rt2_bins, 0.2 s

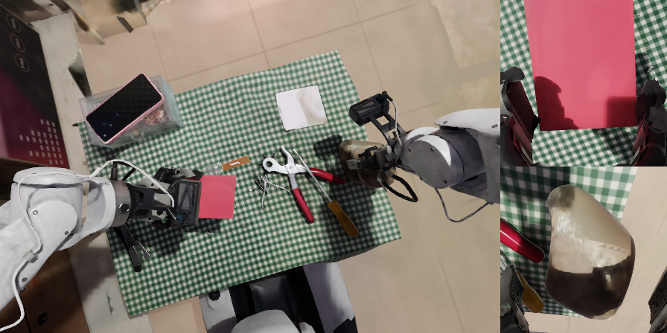R 341 -354 80, 9 1 -100, 13 -99 0, 119. L 368 60 146, -18 -59 -78, -93 37 -6, 92. Camera 374 -71 683, 3 0 -100, -29 -96 -1

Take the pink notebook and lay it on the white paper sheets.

0 126 135 156 130 116 141 1 128 128 128 128 128 128 87
